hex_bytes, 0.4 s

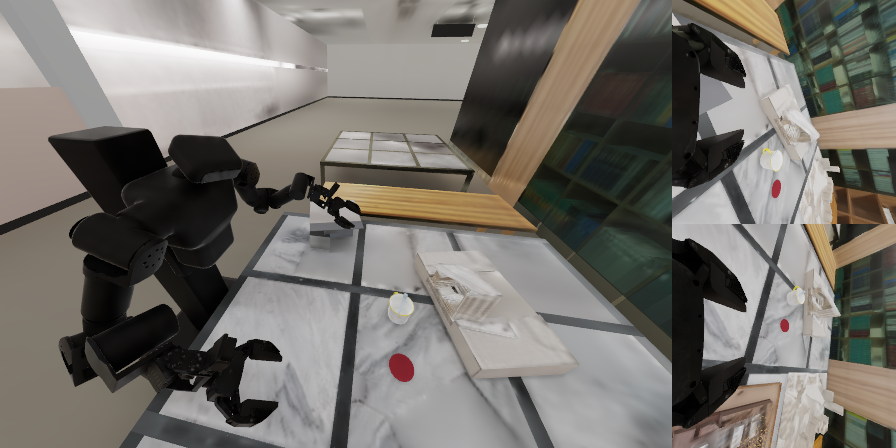R -124 612 176, 81 58 10, 11 2 -99, 82. L 118 576 815, 85 45 -29, -42 24 -87, 76. Camera 856, 1 59 81, 100 -1 0

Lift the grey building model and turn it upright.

8008008008008008000007857E351B91B8B49E9154
